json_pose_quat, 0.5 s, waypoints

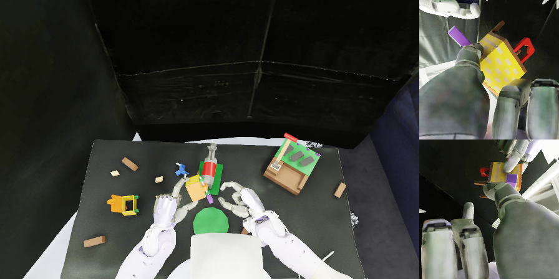R 420 -26 207, 23 96 -16, -97 22 -8, 29, tips -41 -84 195, -37 -118 193, -18 -81 94, 4 -77 91, 19 -89 78. L 424 89 248, 63 -76 -15, 68 45 58, 66, tips -52 65 198, -52 145 197, -19 77 97, 5 76 97, 19 85 80. Camera 75 38 1285, 47 -2 -88, -2 -100 1
{"right": {"position": [0.420, -0.026, 0.207], "rotation": [0.526, -0.496, 0.577, 0.380], "gripper": 0.029, "thumb": [-0.041, -0.084, 0.195], "index": [-0.037, -0.118, 0.193], "middle": [-0.018, -0.081, 0.094], "ring": [0.004, -0.077, 0.091], "little": [0.019, -0.089, 0.078]}, "left": {"position": [0.424, 0.089, 0.248], "rotation": [0.646, 0.517, 0.555, -0.080], "gripper": 0.066, "thumb": [-0.052, 0.065, 0.198], "index": [-0.052, 0.145, 0.197], "middle": [-0.019, 0.077, 0.097], "ring": [0.005, 0.076, 0.097], "little": [0.019, 0.085, 0.080]}}

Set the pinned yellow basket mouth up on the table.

{"right": {"position": [0.404, 0.047, 0.170], "rotation": [0.580, -0.610, 0.493, 0.221], "gripper": 0.031, "index": [-0.037, -0.117, 0.193]}, "left": {"rotation": [0.647, 0.517, 0.555, -0.080], "gripper": 0.048}}
